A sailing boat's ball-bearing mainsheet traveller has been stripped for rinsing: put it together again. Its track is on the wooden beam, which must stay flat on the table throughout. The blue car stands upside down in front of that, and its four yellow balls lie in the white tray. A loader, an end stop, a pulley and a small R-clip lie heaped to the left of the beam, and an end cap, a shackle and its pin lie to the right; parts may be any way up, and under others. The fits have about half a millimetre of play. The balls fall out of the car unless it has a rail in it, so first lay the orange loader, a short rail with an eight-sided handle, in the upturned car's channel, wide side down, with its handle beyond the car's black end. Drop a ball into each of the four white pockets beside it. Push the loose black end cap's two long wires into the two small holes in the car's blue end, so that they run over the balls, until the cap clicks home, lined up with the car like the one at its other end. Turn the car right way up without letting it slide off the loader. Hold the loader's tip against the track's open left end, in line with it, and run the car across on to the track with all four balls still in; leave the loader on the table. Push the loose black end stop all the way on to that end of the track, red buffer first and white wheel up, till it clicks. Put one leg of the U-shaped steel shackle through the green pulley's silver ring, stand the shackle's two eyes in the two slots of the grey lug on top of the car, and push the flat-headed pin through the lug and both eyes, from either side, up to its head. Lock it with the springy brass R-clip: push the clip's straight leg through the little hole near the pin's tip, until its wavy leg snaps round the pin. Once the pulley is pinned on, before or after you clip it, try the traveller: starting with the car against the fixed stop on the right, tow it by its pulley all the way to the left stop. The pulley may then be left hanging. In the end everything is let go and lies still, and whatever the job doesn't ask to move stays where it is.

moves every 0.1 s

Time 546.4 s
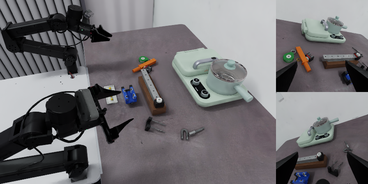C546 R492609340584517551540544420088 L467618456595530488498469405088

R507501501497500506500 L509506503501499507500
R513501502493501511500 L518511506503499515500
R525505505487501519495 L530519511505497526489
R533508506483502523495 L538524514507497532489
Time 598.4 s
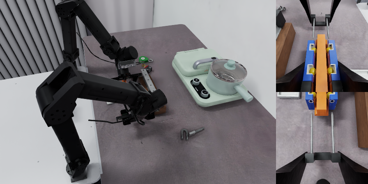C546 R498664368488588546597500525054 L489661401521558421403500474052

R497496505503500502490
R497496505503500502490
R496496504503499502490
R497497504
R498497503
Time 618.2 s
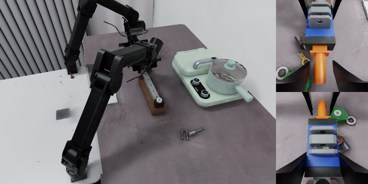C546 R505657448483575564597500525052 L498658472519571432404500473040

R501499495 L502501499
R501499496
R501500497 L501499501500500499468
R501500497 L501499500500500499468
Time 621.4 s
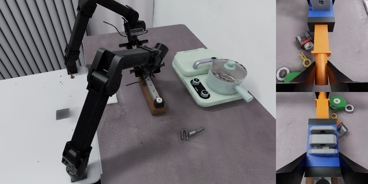C546 R508656437483576563597500526052 L498659472520571433404501473020

R501501494
R500501494
R501501493
R501501494
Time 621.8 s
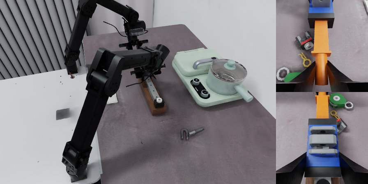C546 R509656434483576563597500526052 L498659472520571433404501473020

R501501494
R501502493
R501502494
R500501494
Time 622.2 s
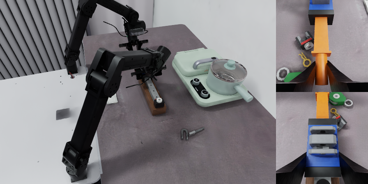C546 R510656432483576563597500526052 L498659472520571433404501473020

R501502494
R501502493
R501502494
R501502493
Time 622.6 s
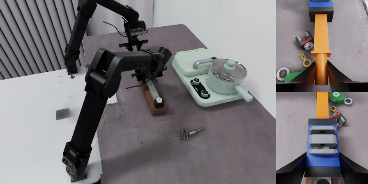C546 R510656429483576563597500526052 L498659472520571433404501473020

R501502493
R501502493
R501502493
R501502494
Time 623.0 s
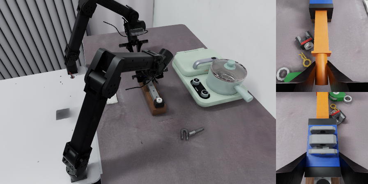C546 R511656427483576563597500526052 L498659472520571433404501473020

R501501494
R501502493
R501502493
R501502493
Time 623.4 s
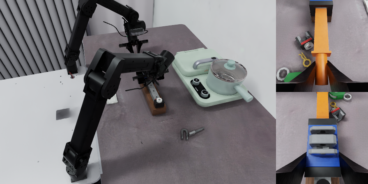C546 R512656424483575563597500526052 L498659472520571433404501473020

R501502493
R500502494
R500502495
R500502495
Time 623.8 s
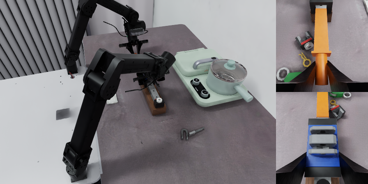C546 R512656422483575563597500526052 L498659472520571433404501473020

R500502496
R499502498
R499502500
R499502500
R499502500
R499502500
R499502500
hold
R499502500
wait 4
R500501494 L498495504
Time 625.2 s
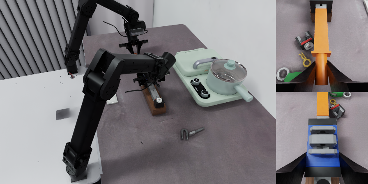C546 R513656422483575564597500526052 L498658472520571432404501473020

R502501488 L496491508
R504502479 L482502512
R507502470 L469518516
R509502466 L465530518505501500490
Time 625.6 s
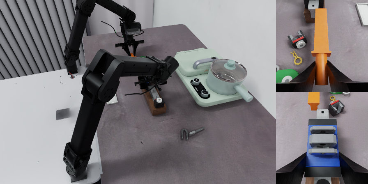C546 R514656415483574565597500526052 L491660473520567428404499472020

R508502466 L470532518507501499490
R508502467 L481528515507502499490
R508502467 L489524513507502500490
R508502468497501499490 L494518512507502501490
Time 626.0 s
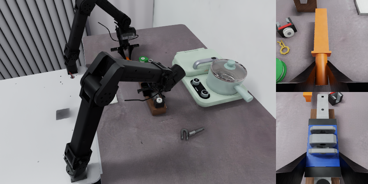C546 R517656404483574565597500526052 L486667474521567429404500472020

R508502469 L495515510506501501490
R505502476 L495511510506501501490
R504502482 L495509510506501501490
R502502488 L496508510506501502490
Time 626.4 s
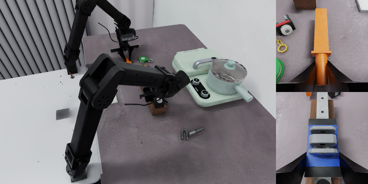C546 R520656397483575564597500526052 L485669475521567429404501473020

R501501489 L496507509506501502490
R501501492 L496507509506501502490
R500502494 L496507510506501502490
R500502496 L497505508505501501490
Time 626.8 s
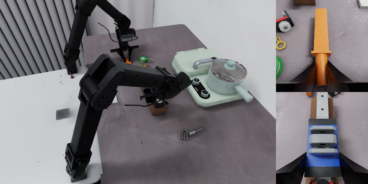C546 R520656396483575564597499526052 L485670476519569431404500473020

R500502496 L498503505503501500490
R499502496 L499501502
R500502496
R500502496
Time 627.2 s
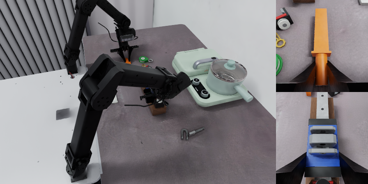C546 R520656396483575564597499526052 L484670477519570432404501474020

R499501497
R500501498
hold
hold
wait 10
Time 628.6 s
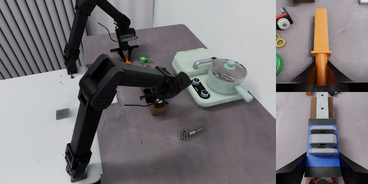C546 R520656395484575564597499526052 L484670477519571432403501474020

R500501499500500500517 L500500500500500500514
R500501499500500500517 L500500500500500500514
R501492499503499501513 L499495505500500500511
R502482500506498500500 L498490510
